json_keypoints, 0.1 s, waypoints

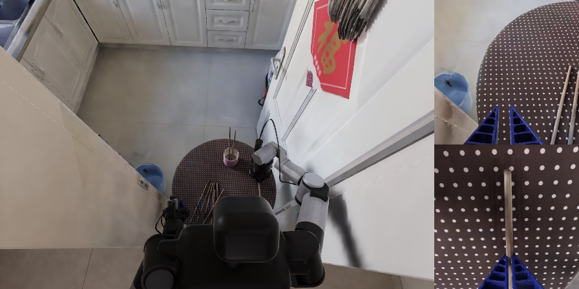R 356 -194 26, -17 0 -99, 0 -100 0, 6. L 244 235 131, 82 0 -57, 0 -100 0, 13. Camera 37 37 1314, 39 0 -92, -2 -100 -1
{"right": {"points": [376.9, -194.5, 143.9, 356.4, -181.2, 25.7, 356.5, -206.8, 25.6]}, "left": {"points": [145.6, 234.7, 200.0, 244.1, 218.5, 131.3, 244.0, 251.7, 131.4]}}

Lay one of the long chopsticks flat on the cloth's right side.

{"right": {"points": [375.7, -195.3, 132.0, 354.6, -185.5, 13.9, 354.7, -205.5, 13.9]}, "left": {"points": [146.5, 233.6, 201.4, 244.3, 218.2, 131.6, 244.1, 251.1, 131.7]}}
